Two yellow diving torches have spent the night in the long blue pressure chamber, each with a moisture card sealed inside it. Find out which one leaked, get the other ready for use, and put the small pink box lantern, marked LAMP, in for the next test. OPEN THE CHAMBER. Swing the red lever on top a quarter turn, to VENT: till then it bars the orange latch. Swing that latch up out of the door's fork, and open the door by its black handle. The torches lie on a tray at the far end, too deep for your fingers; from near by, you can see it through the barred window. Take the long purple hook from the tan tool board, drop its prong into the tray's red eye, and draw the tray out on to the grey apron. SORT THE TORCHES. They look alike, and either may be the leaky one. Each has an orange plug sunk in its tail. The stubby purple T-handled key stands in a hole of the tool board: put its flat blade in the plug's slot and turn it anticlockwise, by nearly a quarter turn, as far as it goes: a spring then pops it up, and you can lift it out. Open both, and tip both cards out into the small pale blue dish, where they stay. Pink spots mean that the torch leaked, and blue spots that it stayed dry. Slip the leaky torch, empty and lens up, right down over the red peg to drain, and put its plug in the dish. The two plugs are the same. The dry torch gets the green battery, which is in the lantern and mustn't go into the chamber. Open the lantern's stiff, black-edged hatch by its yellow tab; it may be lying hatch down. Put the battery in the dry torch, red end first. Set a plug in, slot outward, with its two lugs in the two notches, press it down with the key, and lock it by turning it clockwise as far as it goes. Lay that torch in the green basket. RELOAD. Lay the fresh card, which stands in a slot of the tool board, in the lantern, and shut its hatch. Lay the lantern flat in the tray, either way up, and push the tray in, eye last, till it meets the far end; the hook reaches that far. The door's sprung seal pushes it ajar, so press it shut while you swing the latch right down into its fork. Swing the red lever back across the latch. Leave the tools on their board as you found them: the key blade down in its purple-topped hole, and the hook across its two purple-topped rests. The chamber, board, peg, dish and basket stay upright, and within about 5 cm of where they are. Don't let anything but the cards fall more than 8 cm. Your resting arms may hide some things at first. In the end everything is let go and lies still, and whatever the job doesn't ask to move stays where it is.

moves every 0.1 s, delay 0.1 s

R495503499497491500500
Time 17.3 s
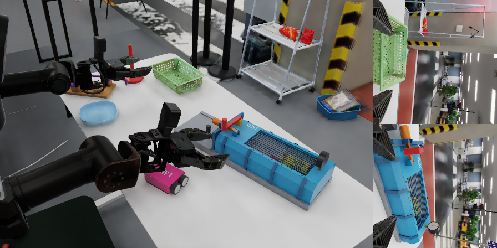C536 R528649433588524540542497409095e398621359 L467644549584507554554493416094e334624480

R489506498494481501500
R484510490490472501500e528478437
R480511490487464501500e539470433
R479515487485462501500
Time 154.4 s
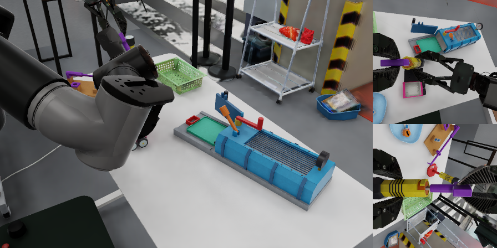C536 R463623492501542591587455520033e472574350 L450600499548583471416533457013e348553553

R505504498 L492482507
R504503498 L495486506
R502502499 L498492504
R501502499 L500496503
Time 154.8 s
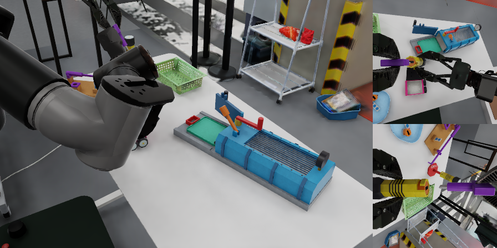C536 R464624492502543590587454520033e472574350 L447594500548583471416534457013e344551553

L501498502
L501498502
L501498502
L501499501
L500499501
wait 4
L496495503
L491489506
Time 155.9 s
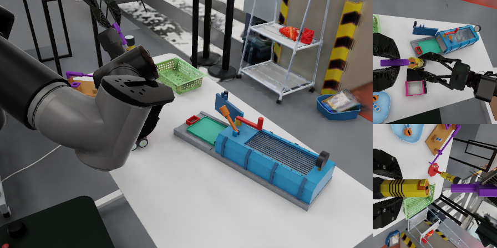C536 R464624492502543590587454520033e472574350 L446593501548583471416534457013e343550552

L485496512500496502490
L480506516500492505490
L471521524500487508490
L465531530501484510490
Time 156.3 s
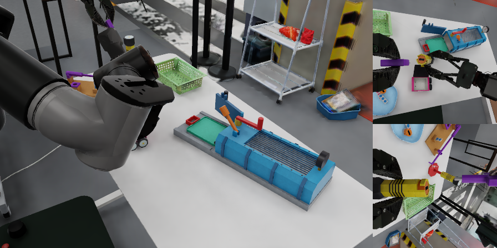C536 R464624492502543590587454520033e472574350 L438595508546586476420529447013e336549551

L461539532500482512490
L460541531500482513490
L459541532500482514490
L459540531499482513490
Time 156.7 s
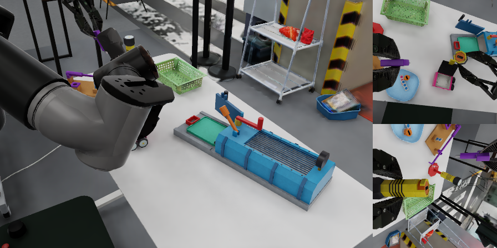C536 R464624492502543590587454520033e472574350 L422610522535593489433517428013e328549549

L459540532499482513490
L458541532500481513490
L459541531500481513490
L458540531499482513490
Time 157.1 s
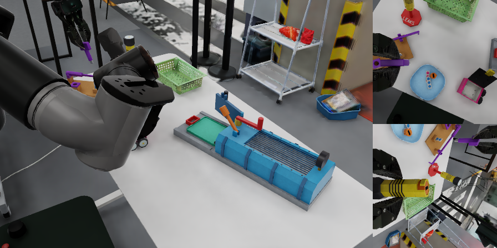C536 R464624492502543590587454520033e472574350 L408624535523597496450508414013e323550548

L458540531499482513490
L457541531499481514490
L465538524499485511490
L474536518499489508490
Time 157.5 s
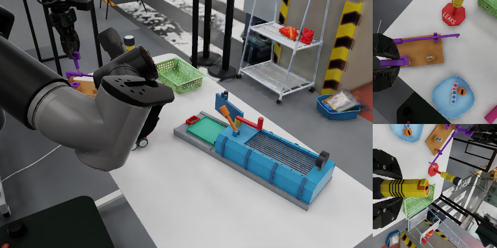C536 R464624492502543590587454520033e472574350 L391641550505600501475502403013e322552547

L485530507499494505490
L492526501499497503490
L497515497
L497506497
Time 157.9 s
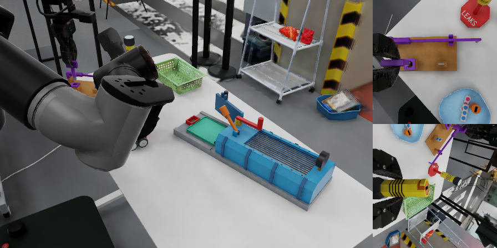C536 R464624492502543590587454520033e472574350 L387650552501600500481500402013e323553548

L499502498
L499502499
L499502499
L499502498
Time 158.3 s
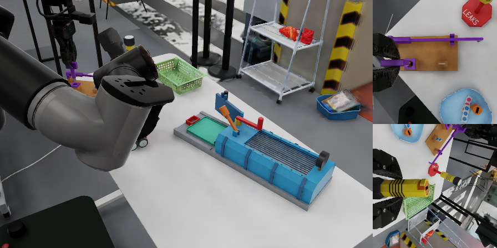C536 R464624492502543590587454520033e472574350 L387650552501600500481500402013e323553548

L499501498
hold
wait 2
R496500504506502508490 L500508500
R491500509512504517490 L501515499
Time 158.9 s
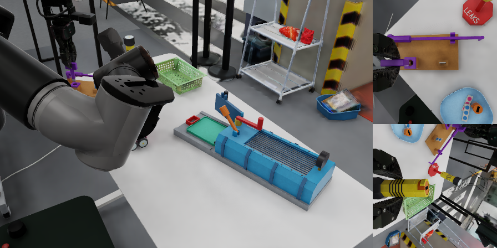C536 R463622493501539592589457517033e470576350 L387652552501600500481500402013e323554548

R487506511516506526490 L499520499
R484505514520507532490 L499522499
R487508510515506526490 L499518500
R491510506509504518490 L499513499
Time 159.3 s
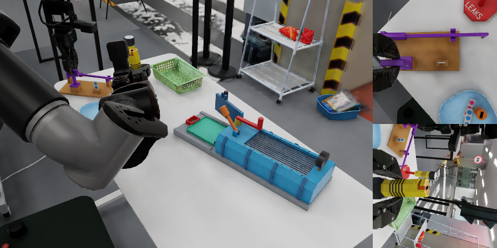C536 R458622497499516599599488503033e466585351 L387659551501600500481500402013e324555548

R496502504505502509490 L500507500500500500521
R499502501 L500503500500500500521
L500500500500500500518
L500500500500500500507
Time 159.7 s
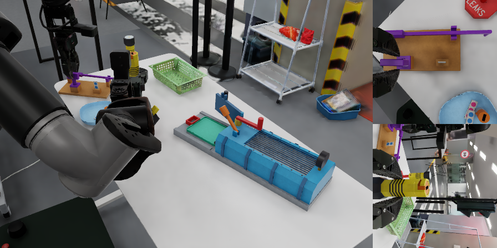C536 R457624499500510600600499500033e463591352 L387661551501600500481500402031e325556548

hold
hold
hold
hold
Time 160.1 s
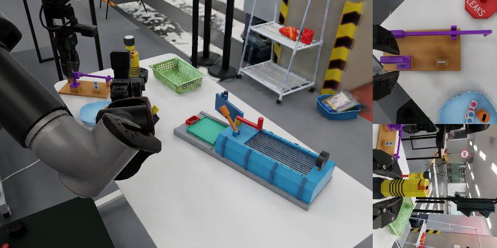C536 R457624499500510600600499500033e463591352 L387661551501600500481500402032e324556548

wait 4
L500489500
L500477500
L510470498498502494526
L517470494496503490526
L529470484491506480519
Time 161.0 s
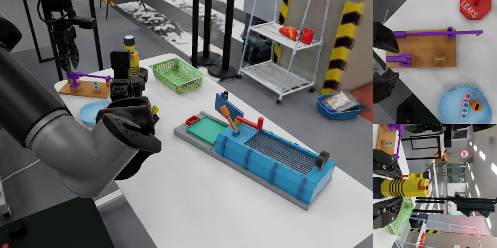C536 R457624499500510600600499500033e463591352 L389652549506600495479497402052e319552546

L543469475486509471507
L541470471484510469500
L541473469483510469500
L540475471483509469500
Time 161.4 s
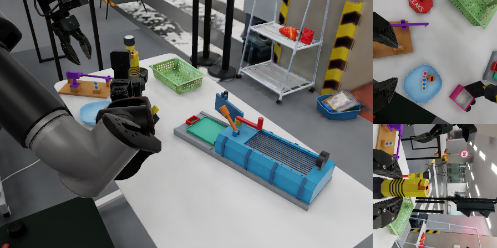C536 R457624499500510600600499500033e463591352 L410638536547582469460489409058e308548540

L540475471483509469500
L539476470483509470500
L541476469483510469500
L542476469483511469500
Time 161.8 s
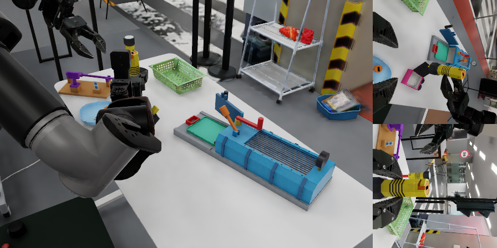C536 R457624499500510600600499500033e463591352 L429624522572541444441492420058e313553542

L542478469483511470500
L538485470487508477500
L534493470491506485500
L526496477495503492500
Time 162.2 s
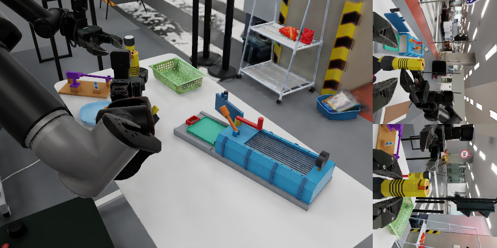C536 R457624499500510600600499500033e463591352 L445616510571502430430500429058e331566548

L519499482498501497500e512516498
L510499493e501509498
L504498498
hold
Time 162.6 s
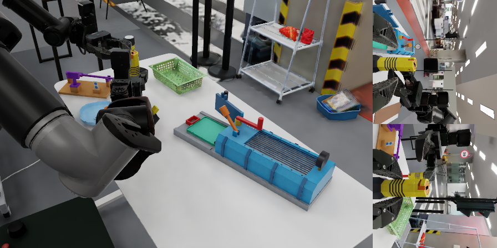C536 R457624499500510600600499500033e463591352 L450616505571499429429500429058e336571548

hold
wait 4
L503500496
L506500493
L510498487
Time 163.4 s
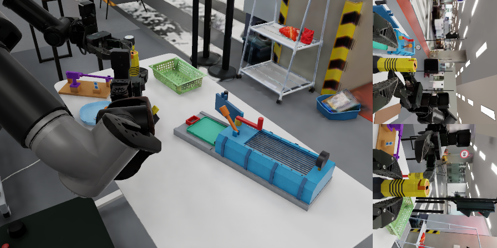C536 R457624499500510600600499500033e463591352 L451616505571500430430500429058e337572548

L514497484
L515496482
L514497483
L511497486
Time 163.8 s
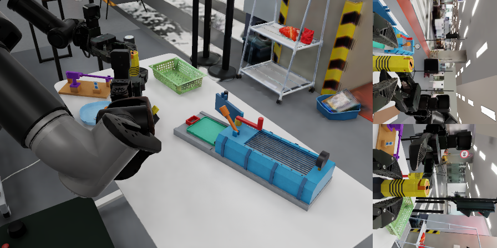C536 R457624499500510600600499500033e463591352 L457617498571500430430500429058e340574548

L509497489501500499500
L505497494501500499460
L502497498500501499460
L501498500500500499460
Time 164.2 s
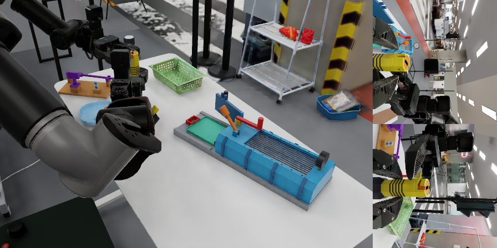C536 R457624499500510600600499500033e463591352 L459616495571500430430501429033e342575548

L500498499500500499468
L500498499500500500468
L500498500500500500468
hold
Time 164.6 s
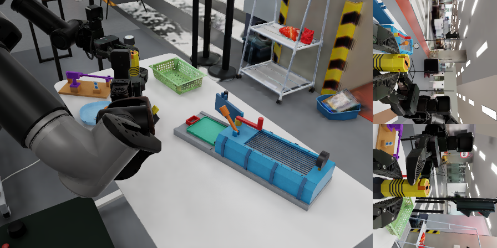C536 R457624499500510600600499500033e463591352 L459616495571500430430501429033e342575548

hold
R500500500500500500530
R500500500500500500530
R500501500500500500527
R500501500500500500512
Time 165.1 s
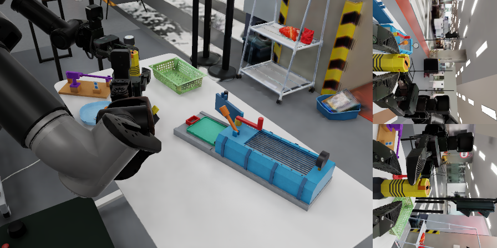C536 R457624499500509600600499500058e463591352 L459616495571500430430501429033e342574548

hold
hold
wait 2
R500499490
R500498480
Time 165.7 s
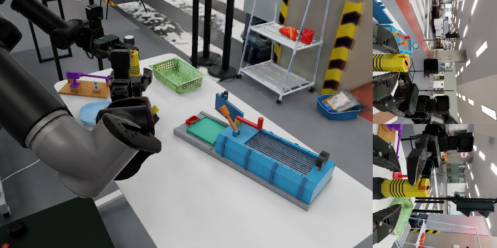C536 R457623498500509600600499500061e463590350 L459616495571500430430501429033e342574548

R499498467
R498497459
R498498467 L506506510506499503490
R498499479 L512512521512498506490
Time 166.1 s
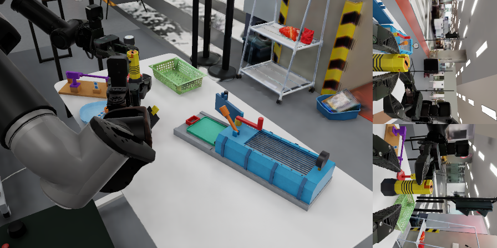C536 R457623484500510600600499500061e461585341 L460618496571504430430502429033e342573549

R498498491 L520516537520495509490
R499500497 L526520546526494512490
R498499500 L529518550528494512490
L530516549528494511490
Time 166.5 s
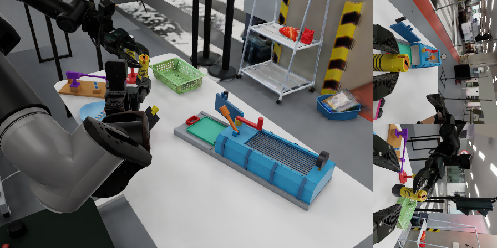C536 R457622481500509600600499500061e460583338 L468629514572539443434515426033e345567551

L530518548528494512490
L530518547528495512490e532497501
L530518548528495512490e539500499
L530519547527494513490
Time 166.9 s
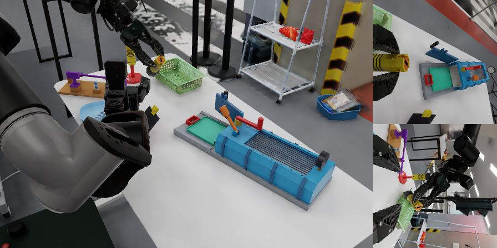C536 R457622481500509600600499500061e460583338 L479639535565571473436532431033e357564551

L529521546527494513490
L529521546528495513490
L526523545527495514490
L526522544526494513490
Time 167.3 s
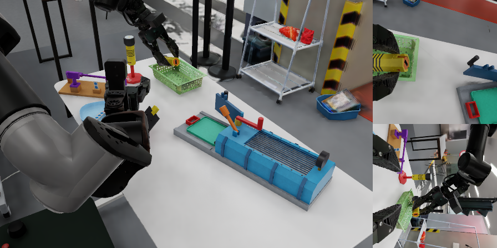C536 R457622481500509600600499500061e460583338 L489647553552585505434544440033e375563547

L519517533519496509490
L512512522513497507490
L504505514507498504490
L502501504
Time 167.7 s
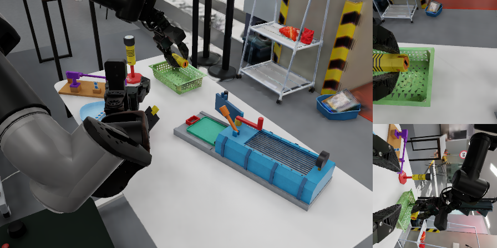C536 R457622481500509600600499500061e460583338 L496654565540587529431550448033e393564538

L500499502
hold
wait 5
L502513501500501500490
L504525502500503500490
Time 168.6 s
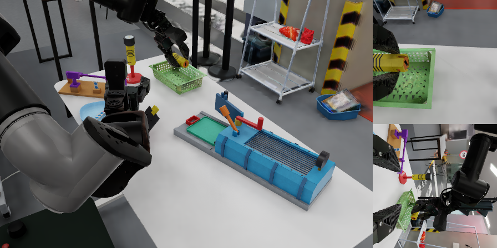C536 R457622481500509600600499500061e460583338 L497654566541586530431550449033e395566536

L502536503
L502538505500501500490
L503534505
L501530505
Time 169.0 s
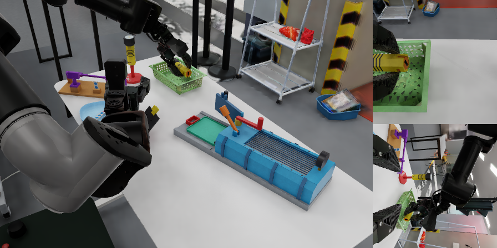C536 R457622481500509600600499500061e460583338 L499666567542586528429551451033e398571532

L501522504
L501517503
L501509502500499500518
L500504501500499500518
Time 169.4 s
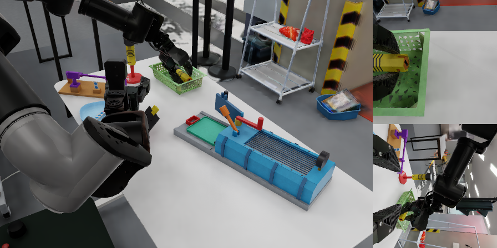C536 R457622481500509600600499500061e460583338 L499674568541586529429550451033e401576527

L500501500500500500516
L499502500500500500507
L499502499
L499502499
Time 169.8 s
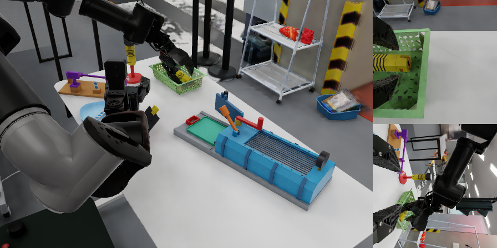C536 R457622481500509600600499500061e460583338 L500674568542586529429551451049e401577526

L498502499
hold
hold
hold
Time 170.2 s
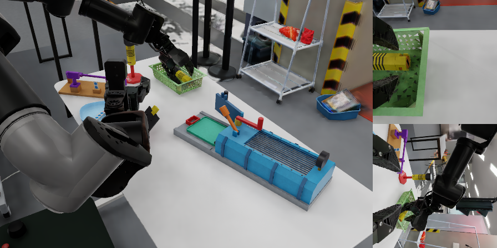C536 R457622481500509600600499500061e460583338 L500674568542586529429551451049e401576527

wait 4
L494487496
L488474492
L490461491
L492457489
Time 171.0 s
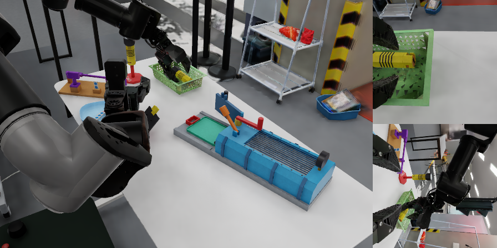C536 R457622481500509600600499500061e460583338 L495666566541586529430550450049e395571534

L491465491499500500500
L491474494
L474482493495495500475
L459486490491491501475
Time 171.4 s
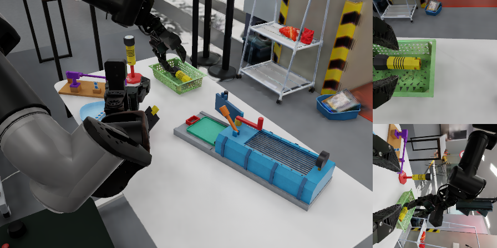C536 R457622481500509600600499500061e460583338 L488656562539588527431548446044e387564541

L447491489489488501481
L442493487488486501493
L438496486488485501500e452507515
L438496485488486501500e450509511
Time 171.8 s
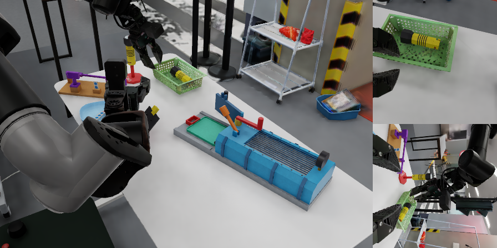C536 R457622481500509600600499500061e460583338 L463653558532593520444536425025e370563548

L438498484487486501500
L438497487487485501500
L438497488487485501500
L438496489488486501500
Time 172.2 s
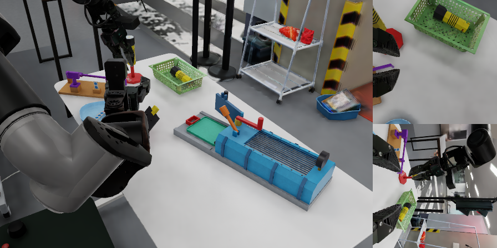C536 R457622481500509600600499500061e460583338 L437652552527596508462518409025e349563551

L439498490489486502500
L441499490489486502500
L456504494492490501500
L470510498495493501500
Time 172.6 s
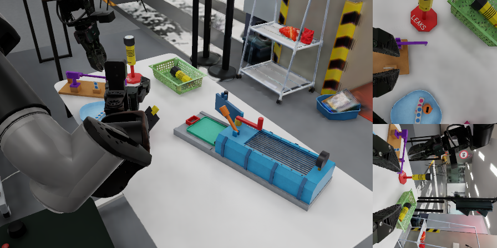C536 R457622481500509600600499500061e460583338 L414652548525597498479503402025e331559550

L484515496497496501500
L492517498
L497511498
L499505499
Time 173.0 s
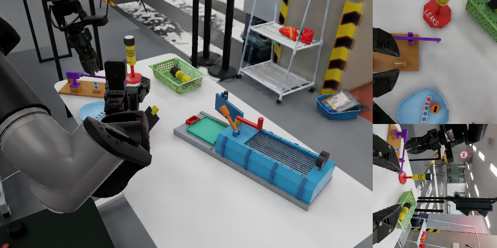C536 R457622481500509600600499500061e460583338 L410657547524597496482501402025e327557549

hold
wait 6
L500505499
L500510499
L498518499
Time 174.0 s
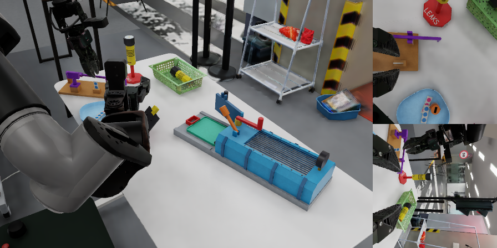C536 R457622481500509600600499500061e460583338 L411659547524597496482501402025e327558549

L498523500
L497520499
L498515499
L499508500499500500475
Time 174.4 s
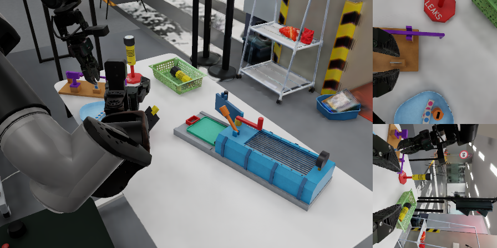C536 R457622481500509600600499500061e460583338 L410666547524597496482501402025e328560549

L499503499499500500475
L499500500500500500484
hold
hold
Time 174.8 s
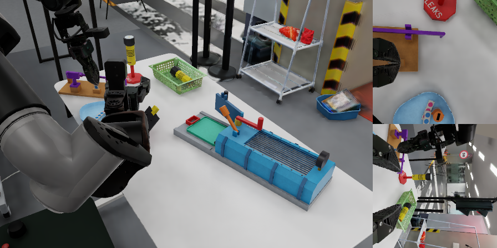C536 R457622481500509600600499500061e460583338 L410667547524597496482500402002e328560549

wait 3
L500486500
L500473500
L502464501
L504462500
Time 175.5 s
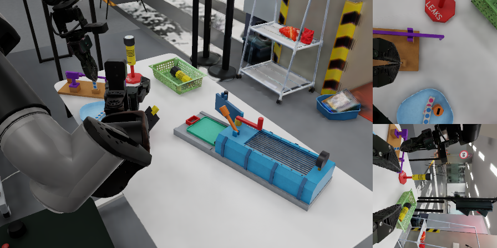C536 R457622481500509600600499500061e460583338 L409659546523597495482499402002e327558549

L511469493499505495499
L517478486498509491499
L524493468495516486499
L531503452493523481499
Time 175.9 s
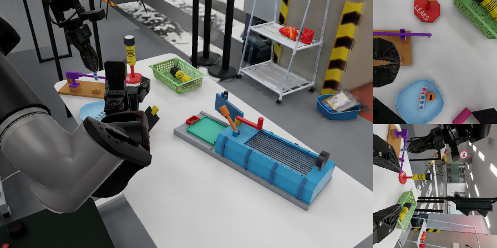C536 R457622481500509600600499500061e460583338 L417650540535593488468499405002e324556548

L528511441491526480499
L528512441490526480499
L529513443490525481499
L531513443491526480499
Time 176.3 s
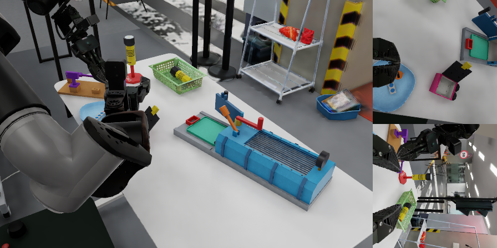C536 R457622481500509600600499500061e460583338 L431652516552575459435504424002e325561547

L532513443491526480499
L531514444491525480499
L533513446491525480499e543561487
L532513447491525481499e550566477
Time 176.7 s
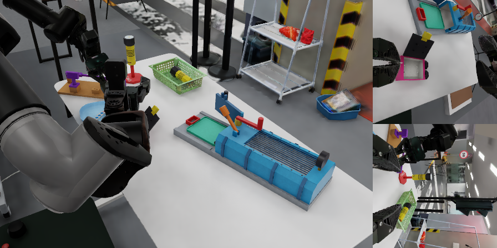C536 R457622481500509600600499500061e460583338 L444656491548552430413520455002e339577546

L528508462493517485499
L521507477496511490499
L512503492498505495499
L506502499
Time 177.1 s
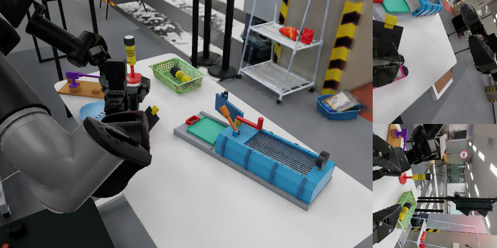C536 R457622481500509600600499500061e460583338 L451659479541539418410531469002e352592540

L503500502
L502498501
L502498500
L502498501
L502499501
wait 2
